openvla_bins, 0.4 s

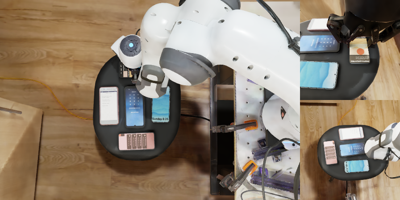R -55 -125 1337, 1 12 99, -2 -99 12, 70. Camera 856, 0 -12 -99

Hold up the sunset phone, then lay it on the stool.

128 128 127 128 128 127 231
